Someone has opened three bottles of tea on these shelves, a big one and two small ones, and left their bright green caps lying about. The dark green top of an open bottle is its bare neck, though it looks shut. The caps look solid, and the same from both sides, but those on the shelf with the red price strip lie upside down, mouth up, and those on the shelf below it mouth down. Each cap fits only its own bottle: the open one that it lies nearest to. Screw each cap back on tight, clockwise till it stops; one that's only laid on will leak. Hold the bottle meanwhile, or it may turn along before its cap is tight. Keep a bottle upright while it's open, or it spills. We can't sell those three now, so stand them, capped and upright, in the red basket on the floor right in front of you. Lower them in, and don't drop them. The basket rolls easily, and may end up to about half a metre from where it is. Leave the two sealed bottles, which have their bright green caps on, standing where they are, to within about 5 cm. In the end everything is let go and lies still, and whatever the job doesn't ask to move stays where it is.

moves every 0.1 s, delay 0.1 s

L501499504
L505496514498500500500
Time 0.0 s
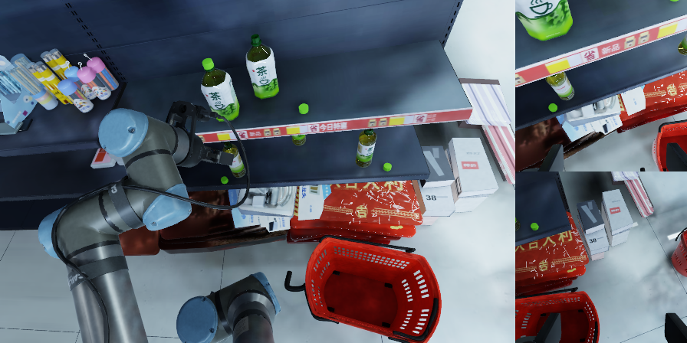C556 R616638283521586546592499462088 L447642354518588544592500462087

L513492531497499500500
L524491547496498500500
L537495561496497501500
L553501570496497501500
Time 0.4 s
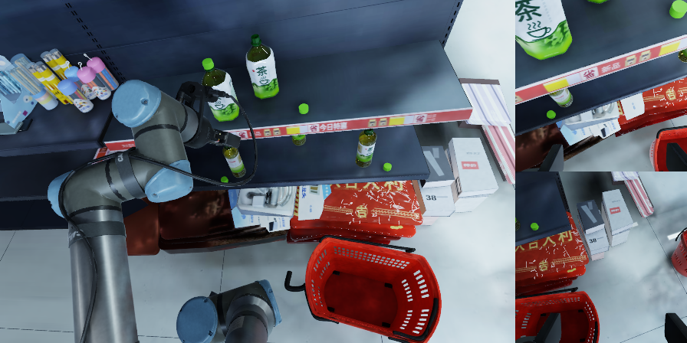C556 R616638283521586546592499462088 L453639366518589541593498464087

L570509574497497501500
L584516570498497501500
L591523560499497502500
L589525547
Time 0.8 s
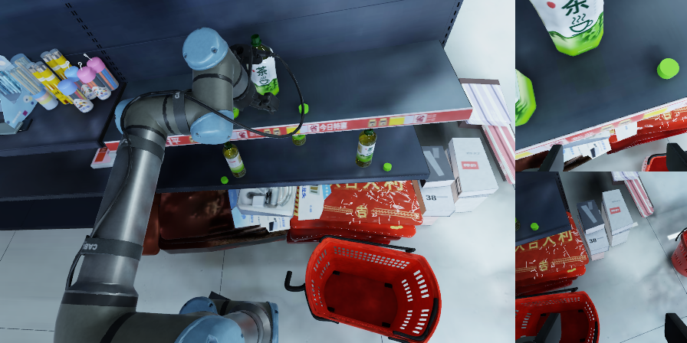C556 R616638283521586546592499462088 L479643392515591538594499467087

L576524532
L551516518500499500500
L523507507
L506501502
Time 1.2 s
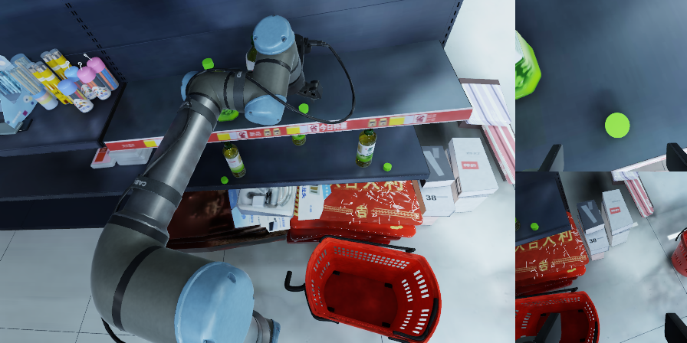C556 R616638283521586546592499462088 L504651403513591538595500469087

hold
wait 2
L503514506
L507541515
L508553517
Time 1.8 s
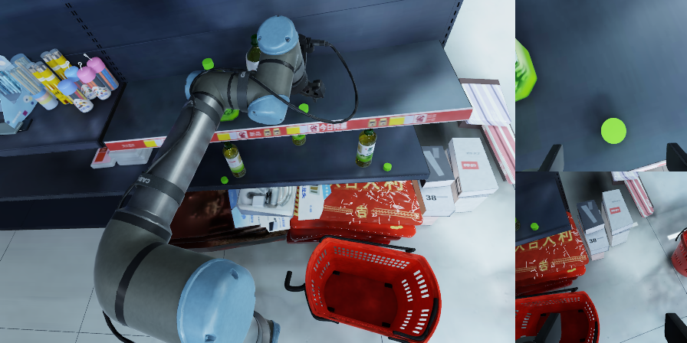C556 R616638283521586546592499462088 L505654405513591539595500469087

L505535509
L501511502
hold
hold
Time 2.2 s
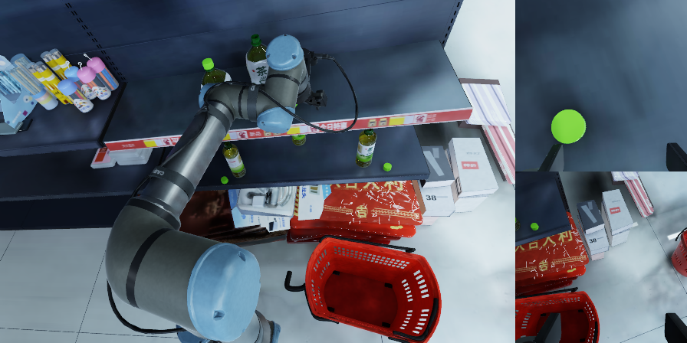C556 R616638283521586546592499462088 L507664408513591539595500469087

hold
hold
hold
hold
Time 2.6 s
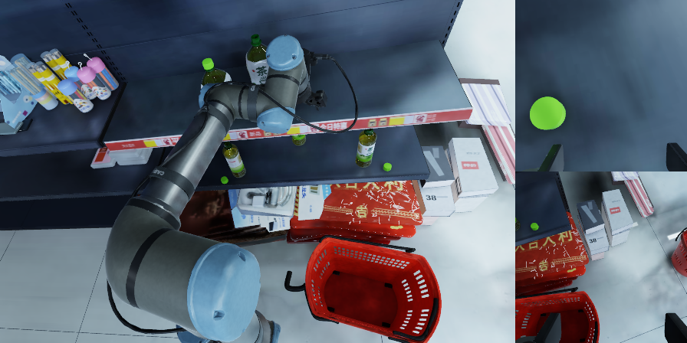C556 R616638283521586546592499462088 L507665408513591539595500469087

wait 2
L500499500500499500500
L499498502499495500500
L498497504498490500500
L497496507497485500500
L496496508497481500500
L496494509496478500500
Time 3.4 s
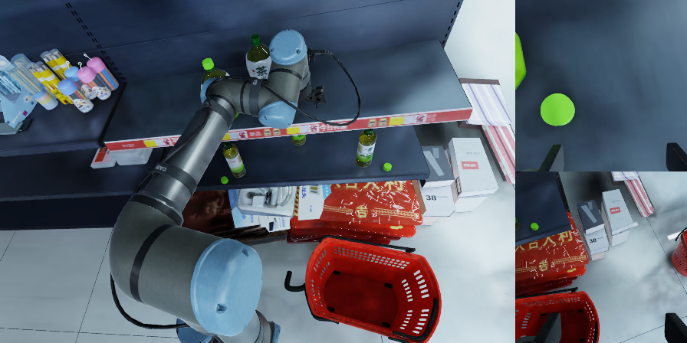C556 R616638283521586546592499462088 L505664410507592537599499483087

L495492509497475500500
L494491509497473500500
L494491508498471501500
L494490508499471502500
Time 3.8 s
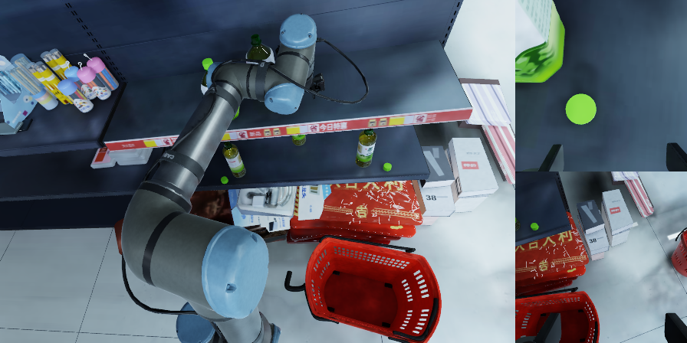C556 R616638283521586546592499462088 L503661413496594534599499516087

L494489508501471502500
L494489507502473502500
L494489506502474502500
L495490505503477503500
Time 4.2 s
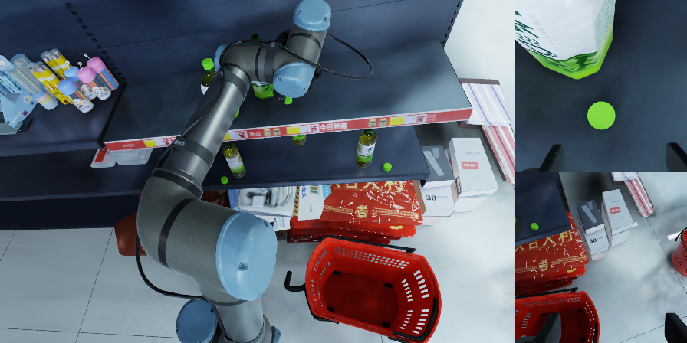C556 R616638283521586546592499462088 L500657415481593530587501550087

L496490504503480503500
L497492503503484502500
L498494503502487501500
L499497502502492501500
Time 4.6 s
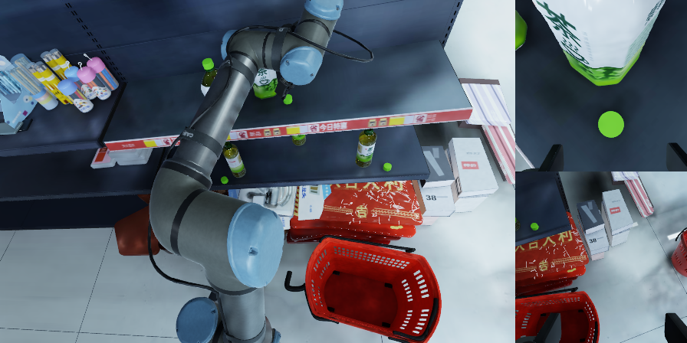C556 R616638283521586546592499462088 L498653417471592528572502570087

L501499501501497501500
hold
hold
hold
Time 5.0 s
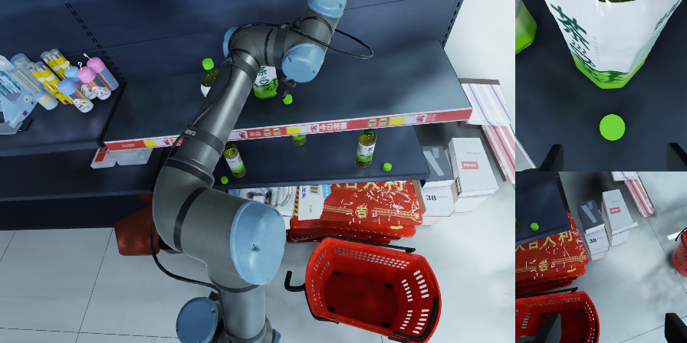C556 R616638283521586546592499462088 L498653417469591527568501573087

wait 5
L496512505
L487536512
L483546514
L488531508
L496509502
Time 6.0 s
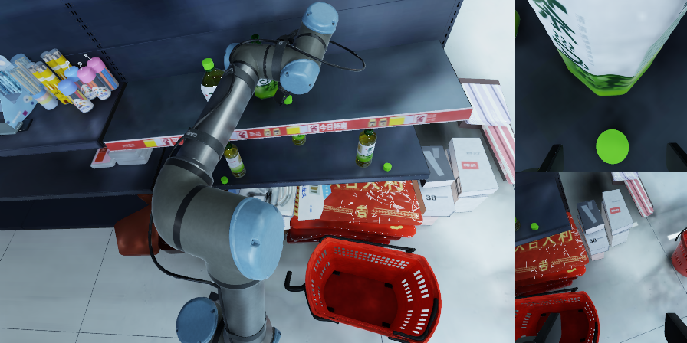C556 R616638283521586546592499462088 L494664421469591528568501573087

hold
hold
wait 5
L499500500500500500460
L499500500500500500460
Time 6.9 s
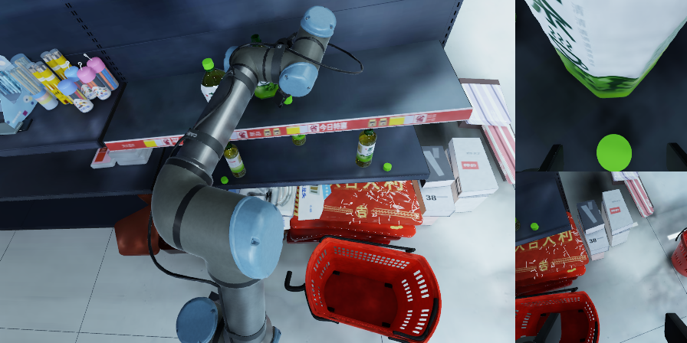C556 R616638283521586546592499462088 L494665421469591527568501573087

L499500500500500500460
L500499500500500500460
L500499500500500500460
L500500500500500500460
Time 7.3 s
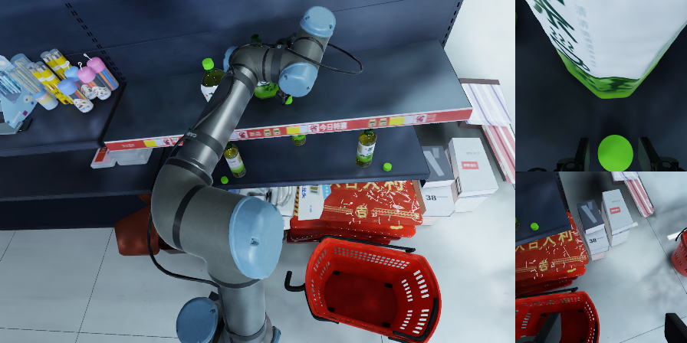C556 R616638283521586546592499462088 L493665421469591527568502573039

L500500501500500500467
L500500501500500500470
L500495500500500500470
L500491500500500500470
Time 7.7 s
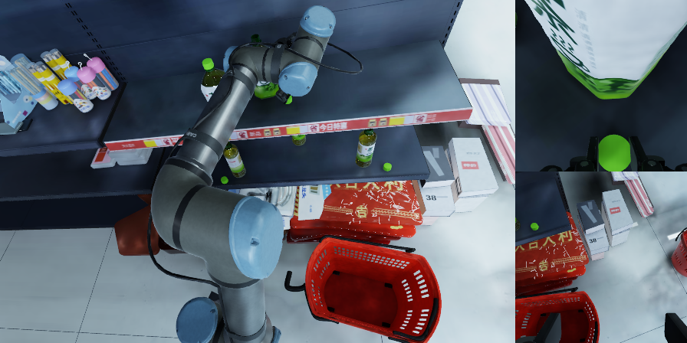C556 R616638283521586546592499462088 L493665421469591527568501573029

L500487500
L500486500
L500491500
L500496500
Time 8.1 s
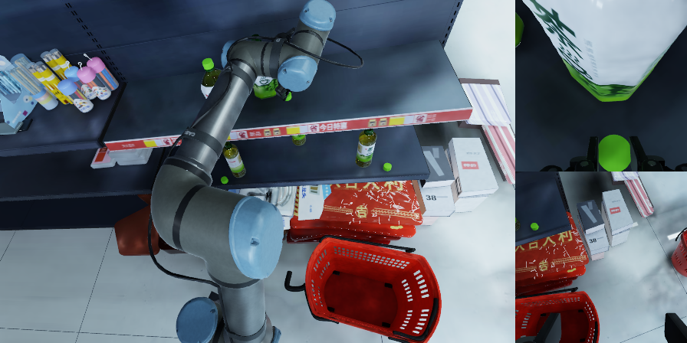C556 R616638283521586546592499462088 L493660421469591527568501573029

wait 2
L501500501
L504500501502499498490
L508500502504499497490
L513501502506499496490
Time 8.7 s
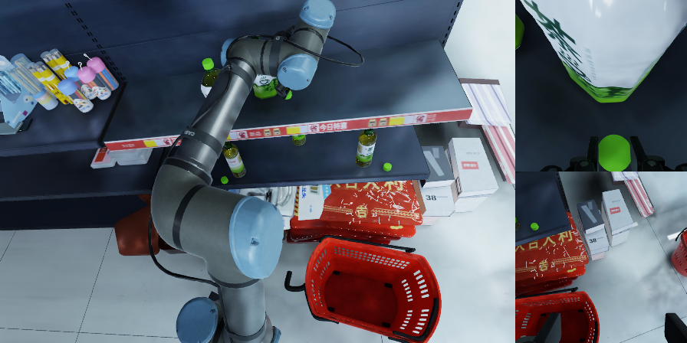C556 R616638283521586546592499462088 L494660421470591529568499573029

L517499502507499495490
L521498502509498493490
L523497501511498491490
L527496500512498490490
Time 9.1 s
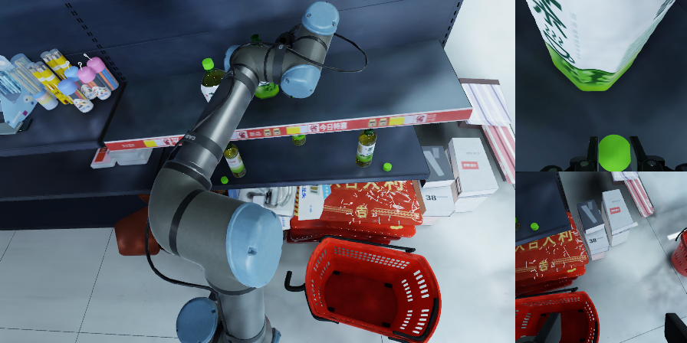C556 R616638283521586546592499462088 L500659423476590537566487574029

L529495499513498488490
L532493498514498487490
L533491495515498485490
L535488492515499484490
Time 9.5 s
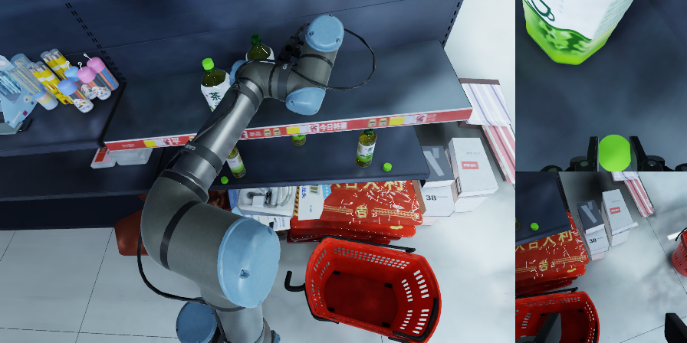C556 R616638283521586546592499462088 L511657423488585552560465572029

L535485489515499483490
L535483486515499482490
L534481482516500481490
L533479477516501480490
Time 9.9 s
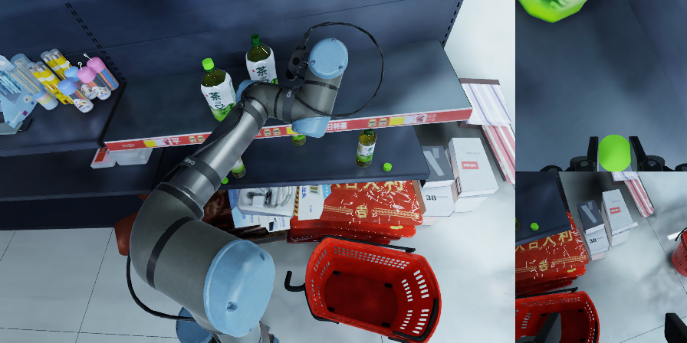C556 R616638283521586546592499462088 L523652419505574568548439563029

L532476472515501479490
L530474468514502478490
L527473463514503478490
L523472458514504478490
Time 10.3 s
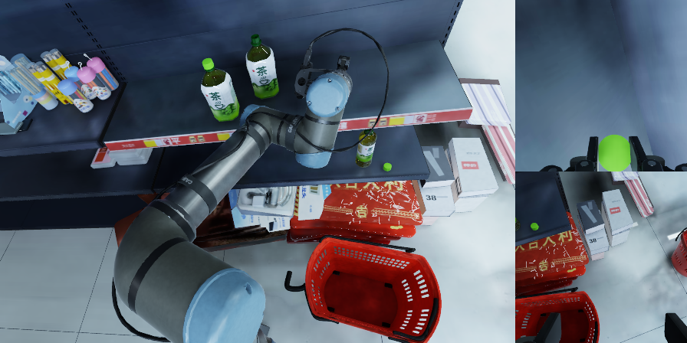C556 R616638283521586546592499462088 L535642409524555580529417548029

L520471454514504478490
L516471451513505478490
L512472447512506478490
L508472445511507478490
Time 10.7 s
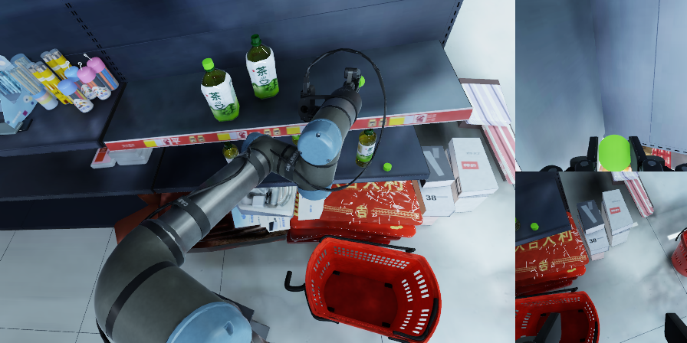C556 R616638283521586546592499462088 L541632392541531586506405531029

L505473443511507479490
L501475442510507480490
L498477441510508482490
L495478442509508482490
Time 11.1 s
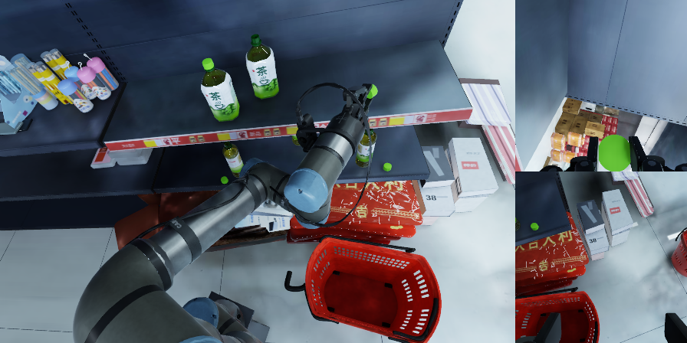C556 R616638283521586546592499462088 L543623374552509585485403519029

L492480444508508484490
L490483447507507485490
L489486450507507487490
L489488454506507488490
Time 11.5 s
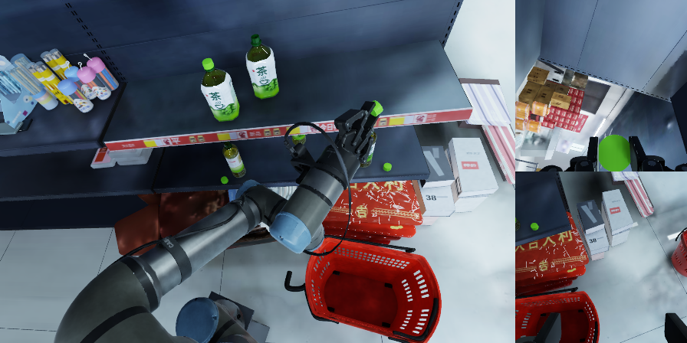C556 R616638283521586546592499462088 L540614351561485578464407510029

L489490460505507489490
L490492466504505491490
L492494472503504493490
L494496479502503495490
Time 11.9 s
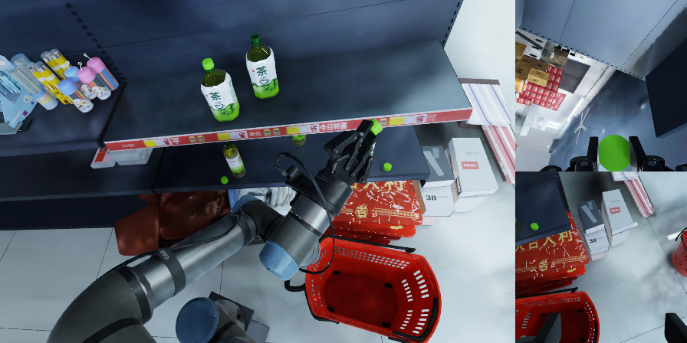C556 R616638283521586546592499462088 L536610337563472572453412508029

L496498488501502497490
L499500494
L500500498
hold
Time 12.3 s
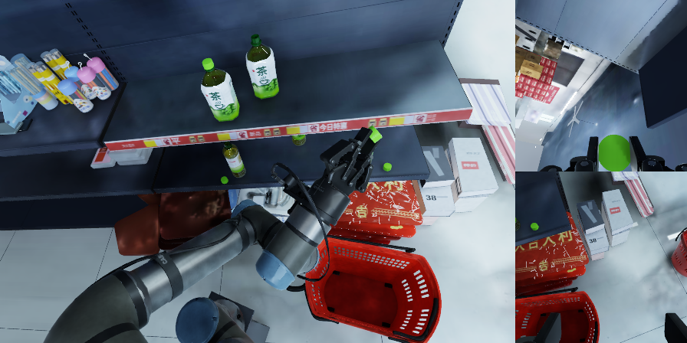C556 R616638283521586546592499462088 L534609333564469570450414507029

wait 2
R498499501499500501500
R493497505498500504500
R485494510495501508500
R476491516492502513500
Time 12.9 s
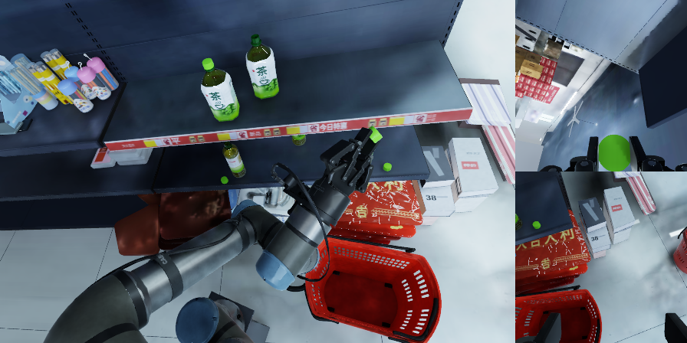C556 R615637284518588545592501462088 L534609333564469570450414508029

R468488520488503517500
R461485523485504520500
R455482525483506522500
R451479527480508524500
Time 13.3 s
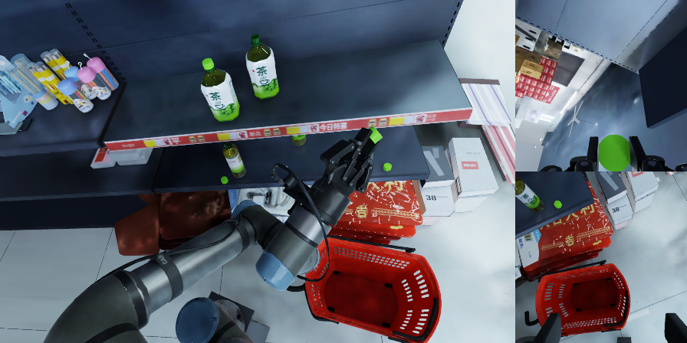C556 R605633290502595533590512458088 L534609333564469570450414508029

R447477528478511525500
R445474530475512526500
R443472531473514525500
R445471533471516525500
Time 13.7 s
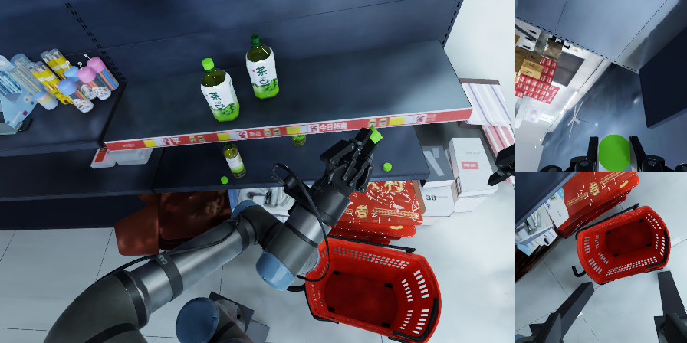C556 R583623302470595504575526439088 L534609333564469570450414508029

R446471535469517523500
R449472537469518521500
R453474539469517519500
R458478539470517517500
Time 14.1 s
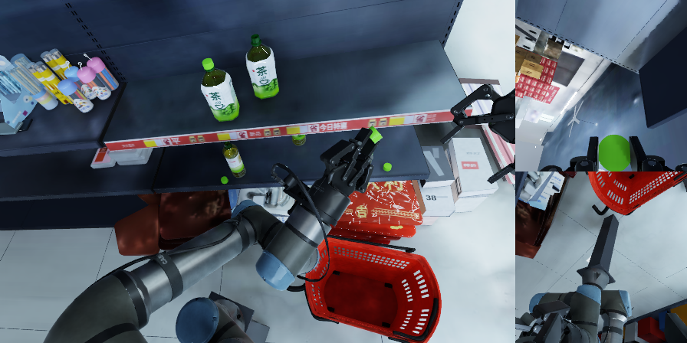C556 R564612315442579479552516416088 L534609333564469570450414508029

R463481539471516515500
R467485537473515512500
R473488533476513510500
R479492528481510508500
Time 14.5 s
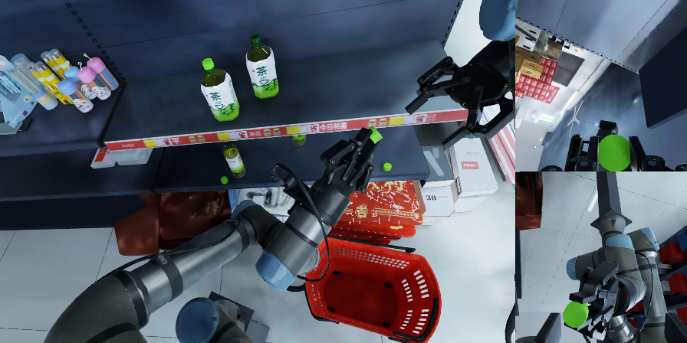C556 R551605329424556468533491406088 L534609333564469570450414508029

R485495521486508506500
R491498514491505503500
R496500506496502501500
R499501502
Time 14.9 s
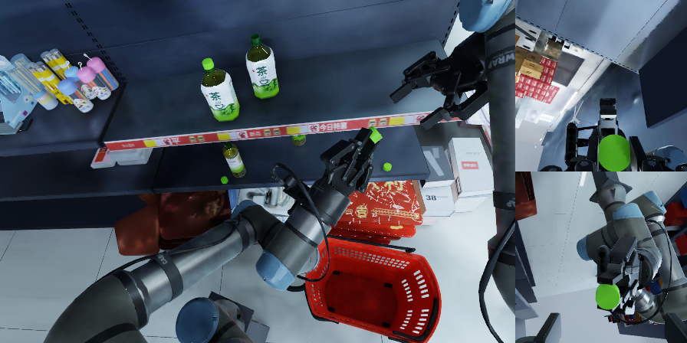C556 R546603336417546467525477406088 L534609333564469570450414508029

hold
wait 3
R496501500
R487504498
R476509493
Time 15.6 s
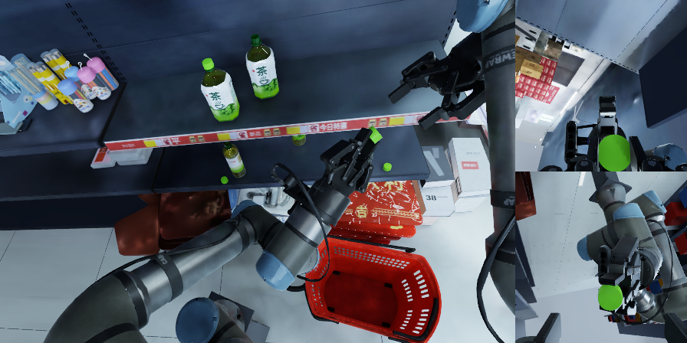C556 R545604336417546467525477406088 L534609333564469570450414508029

R470512488
R472513486
R480510489
R491504494
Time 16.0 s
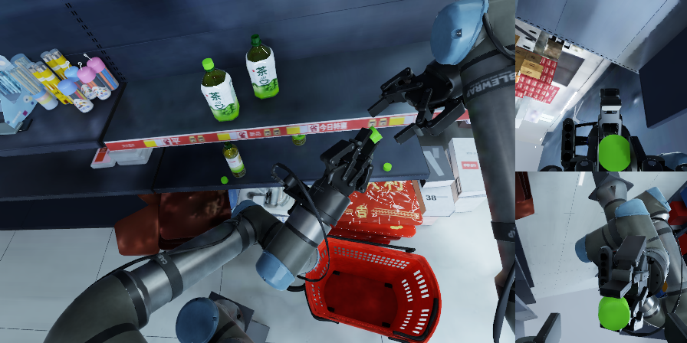C556 R535609332418546467525477406088 L534609333564469570450414508029

R498500498
hold
hold
hold
R500499500500500500460
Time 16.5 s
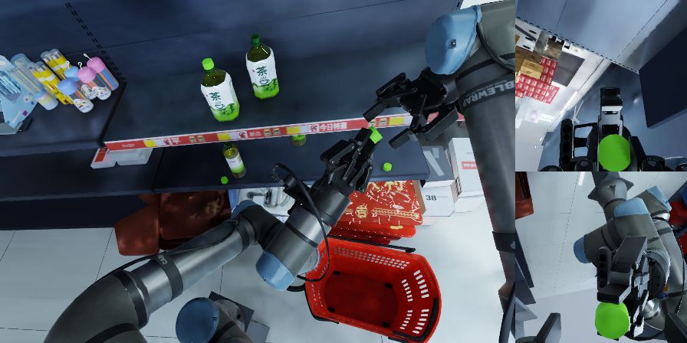C556 R534609331418546467525477406088 L534609333564469570450414508029

R500499500500500500460
R500500500500500500460
R500501500500500500460
R500501500500500500460
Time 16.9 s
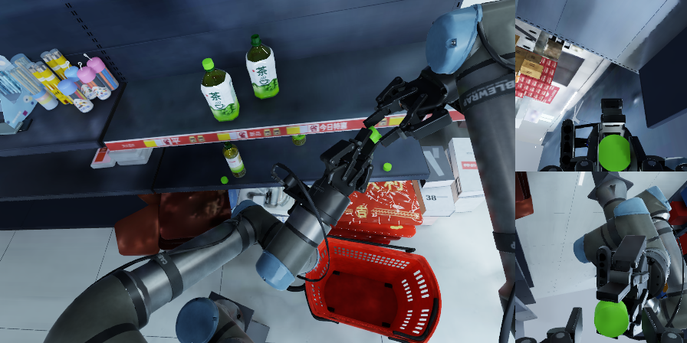C556 R534609331418546467525477406050 L534609333564469570450414508029

R500500500500500500460
R500500500500500500469
R500500500500500500470
R500500500500500500470 L500500499500500500540
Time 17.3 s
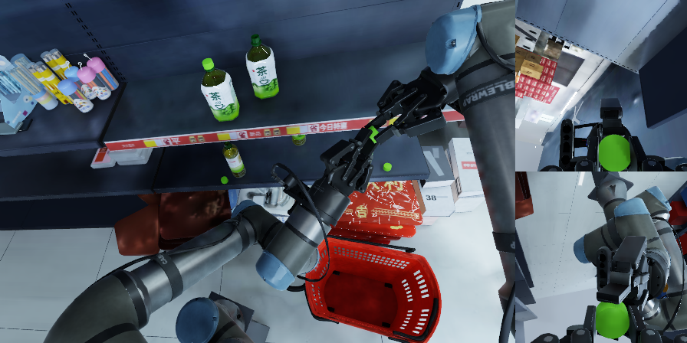C556 R534609331418546467525477406031 L534609333564469570450414508029

L500500499500500500540
L500500500500500500540
L500500500500500500540
L500500500500500500536
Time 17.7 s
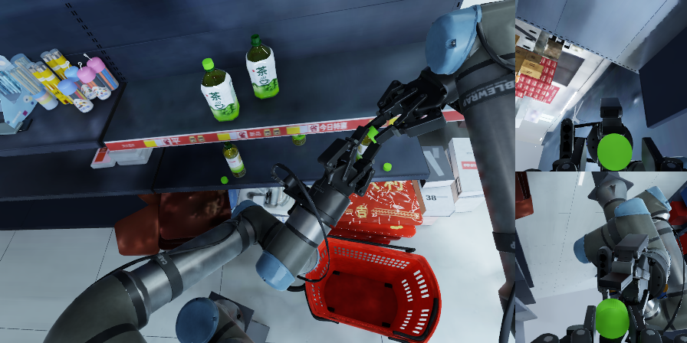C556 R534609331418546467525477406031 L534609333564469570450414508058

L500500500500500500523
L500500500500500500510
hold
hold
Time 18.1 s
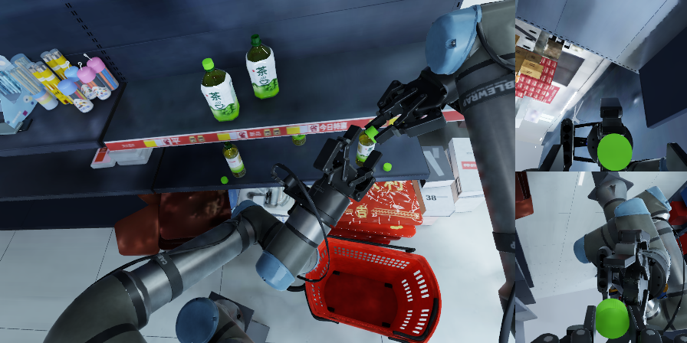C556 R534609331418546466525477406031 L534609333564469570450414508087

R501500498501499499490
R503501495505495496490
R506503491510490492490
R510504488516485488490
R516507489520481484490
R522505492523477481490
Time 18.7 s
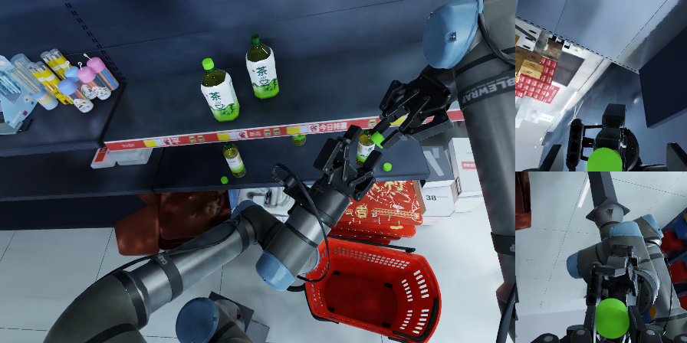C556 R537611328428559463536487408031 L534609333564469570450414508087

R528501497525476479490
R533498504526476478490
R536494511526476477490
R537486515526477477490
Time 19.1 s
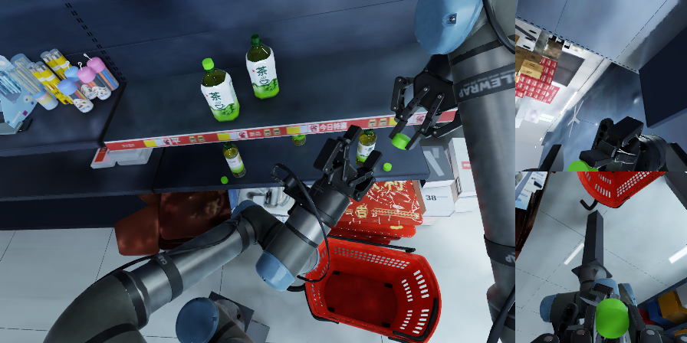C556 R547611327459586469561501421031 L534609333564469570450414508087

R536481519524480478490
R533479520521483480490
R529476518517486483490
R522480514513490487490
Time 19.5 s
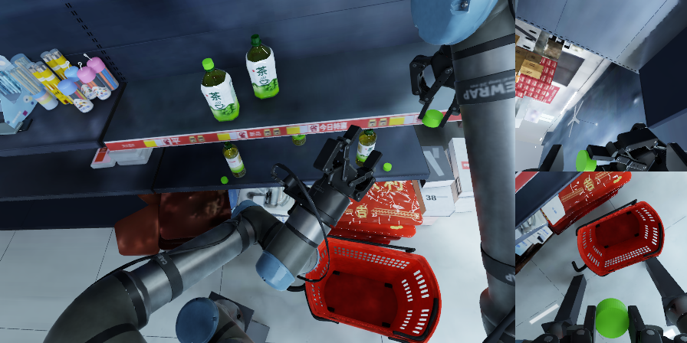C556 R560604334490599491579502439031 L534609333564469570450414508087

R513487509508494492490
R505495504503498497490
R501498501
hold
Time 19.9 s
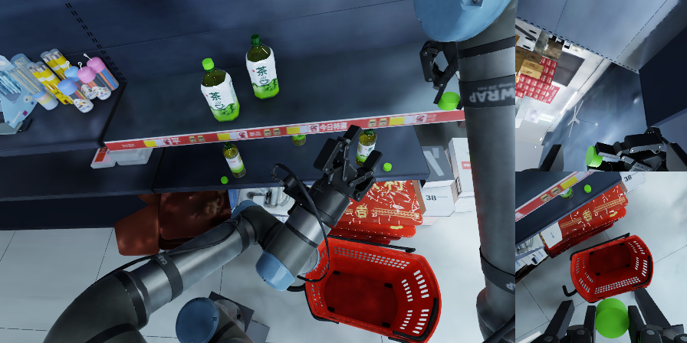C556 R565600337500600500584500445031 L534609333564469570450414508087

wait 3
L500500502501500501500
L499501506502498502500
L497502512503496505500
L496503518504493508500
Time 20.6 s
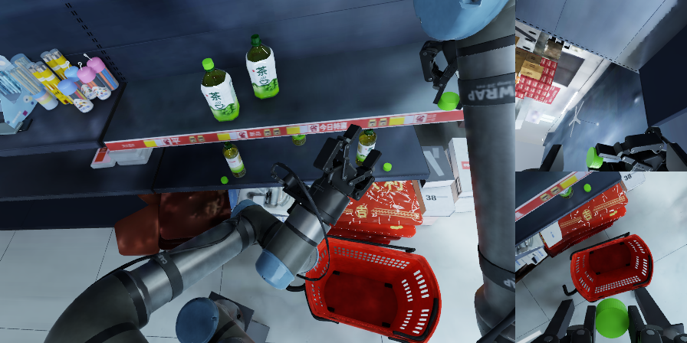C556 R565600337500600500584500445031 L534610334564469570451413506087

L494504524506491511500
L492505529507489513500
L490507534508487515500
L488508538508486518500
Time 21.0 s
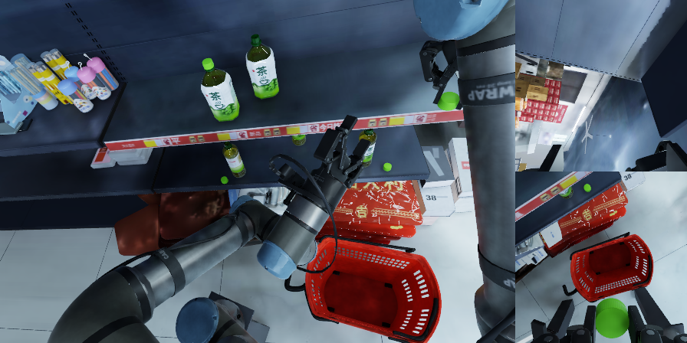C556 R565600337500600499584500445031 L532611342559472575464407494087

L486509541509485520500
L484509544509484522500
L481510546509483524500
L478511548508483527500
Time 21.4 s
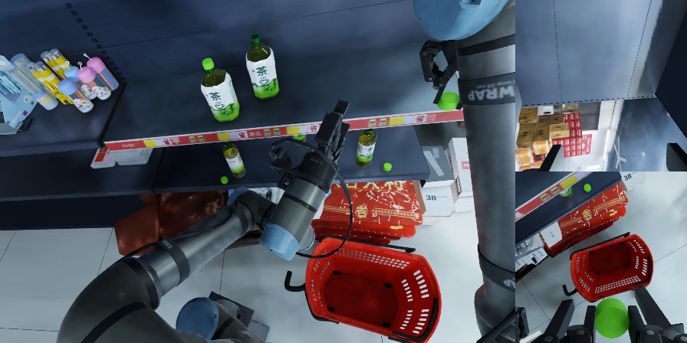C556 R565600337500600499584500445031 L527615357551478583492403479087

L475513549508483528500
L474513549507483529500
L471514549506484530500
L469514548505484531500
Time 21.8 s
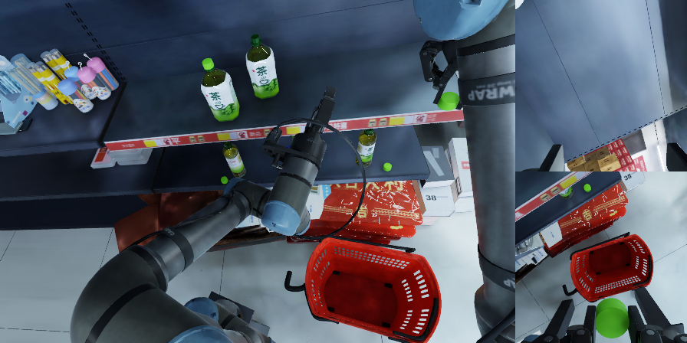C556 R565600337500600499584500445031 L518620375538485591532410472087

L466515547504485531500
L466515545503486531500
L464514543502487531500
L464514540501487531500
